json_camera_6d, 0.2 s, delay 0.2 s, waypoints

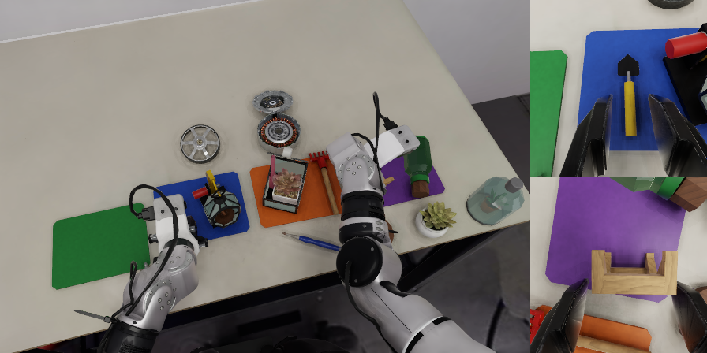R 210 4 758, 46 24 86, 41 80 -44, 70. L -161 86 720, -18 -34 92, 98 -18 12, 29. Camera 712, 0 -48 -88
{"right": {"position": [0.210, 0.004, 0.758], "rotation": [0.790, -0.551, -0.270, 0.407, 0.800, -0.440], "gripper": 0.070}, "left": {"position": [-0.161, 0.086, 0.720], "rotation": [-0.128, -0.924, -0.362, 0.975, -0.183, 0.125], "gripper": 0.029}}

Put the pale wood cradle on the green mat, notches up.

{"right": {"position": [0.217, 0.009, 0.770], "rotation": [0.789, -0.553, -0.266, 0.410, 0.798, -0.443], "gripper": 0.066}, "left": {"position": [-0.159, 0.081, 0.716], "rotation": [-0.150, -0.919, -0.366, 0.974, -0.200, 0.104], "gripper": 0.030}}
